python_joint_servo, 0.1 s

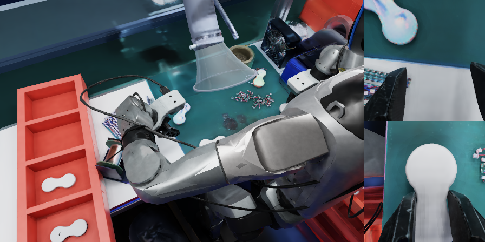R joints -12 -63 33 -20 -1 22 60, 177 -163 40, -3 38 -92, 100 6 -1, 22. L joints -29 69 -37 12 -17 3 -66, 252 199 52, 6 -53 -85, -99 -13 1, 45. Camera -83 324 642, 49 -23 -84, -43 -91 0
right.servo_j([-0.209, -1.105, 0.584, -0.349, -0.012, 0.377, 1.053])
right.gripper.move(0.022)
left.servo_j([-0.500, 1.206, -0.643, 0.206, -0.299, 0.058, -1.152])
left.gripper.move(0.045)

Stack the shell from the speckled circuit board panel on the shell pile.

right.servo_j([-0.144, -1.147, 0.484, -0.464, 0.085, 0.453, 1.037])
right.gripper.move(0.000)
left.servo_j([-0.545, 1.200, -0.619, 0.260, -0.339, 0.240, -1.113])
left.gripper.move(0.046)
